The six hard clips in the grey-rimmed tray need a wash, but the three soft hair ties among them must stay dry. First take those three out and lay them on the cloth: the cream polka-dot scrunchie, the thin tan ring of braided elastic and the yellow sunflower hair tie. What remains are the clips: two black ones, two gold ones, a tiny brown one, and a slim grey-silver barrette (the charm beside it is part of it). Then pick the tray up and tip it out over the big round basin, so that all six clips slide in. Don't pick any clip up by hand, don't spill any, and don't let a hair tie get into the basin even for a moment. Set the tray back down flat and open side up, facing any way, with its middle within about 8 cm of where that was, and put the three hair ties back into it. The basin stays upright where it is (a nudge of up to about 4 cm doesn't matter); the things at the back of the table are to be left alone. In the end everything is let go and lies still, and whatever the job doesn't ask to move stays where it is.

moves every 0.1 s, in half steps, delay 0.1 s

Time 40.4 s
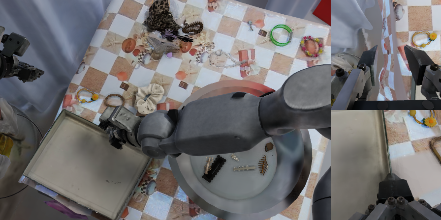C571 R456758325448581527546500589003e566638300 L417726359518591537591499458035e370613259

R500504498
R500502496
R500502496
R500504498
R502504498
R502502496
R502502496
R500502496
R500502498
R502502498
R502502498
R500504498
R500502496
R502502498
R502502498
R502502498
R500502496
R500502496
R502502498
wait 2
R500502498
R500502498500498500514
R502502498500498500514
R516480493500500500511
R529456486 Le509476511
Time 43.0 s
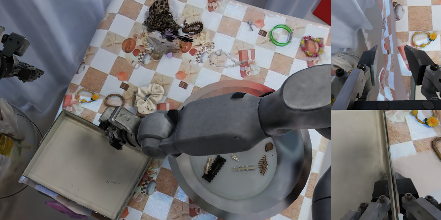C571 R457757324448581526545500589015e569636300 L417726359518591537591499458035e370612259

R547426478 Le511472513
R558404472
R568394469502504502500 L521518492
R574394468504508504500 L545534487
